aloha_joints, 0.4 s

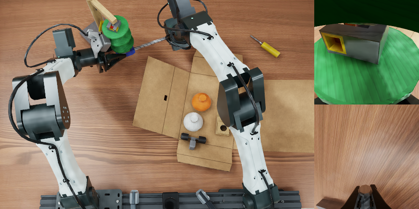R joints 23 143 128 -46 -3 91, 552 -14 65, 43 25 -87, -82 -30 -49, 12. L joints 7 128 77 0 72 48, 482 160 94, 34 -90 -27, -93 -36 1, 33. Camera 20 2 890, 32 4 -95, -1 -100 -5
[0.129, 2.229, 1.343, 0.004, 1.251, 0.830, 0.35, 0.399, 2.502, 2.229, -0.802, -0.055, 1.591, 0.12]

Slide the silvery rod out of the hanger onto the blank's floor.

[0.140, 2.234, 1.342, 0.001, 1.281, 0.845, 0.23, 0.347, 2.493, 2.235, -0.813, -0.022, 1.531, 0.00]
